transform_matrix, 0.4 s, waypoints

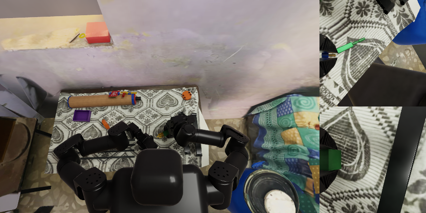R 306 -65 27, -8 26 -96, -95 -31 0, 34. L 191 26 62, -37 -37 -85, -71 71 0, 8. Camera 72 -13 1153, 35 -1 -94, -4 -100 -1
right matrix: 0.295 -0.952 -0.082 0.306 -0.915 -0.306 0.261 -0.065 -0.274 -0.002 -0.962 0.027; gripper: 0.034
left matrix: -0.602 -0.706 -0.374 0.191 -0.598 0.708 -0.375 0.026 0.529 -0.002 -0.848 0.062; gripper: 0.008

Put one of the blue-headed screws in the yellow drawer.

right matrix: 0.297 -0.951 -0.083 0.306 -0.915 -0.308 0.262 -0.065 -0.275 -0.002 -0.961 0.027; gripper: 0.018
left matrix: -0.241 -0.959 -0.149 0.233 -0.804 0.284 -0.522 0.003 0.543 -0.007 -0.840 0.064; gripper: 0.000
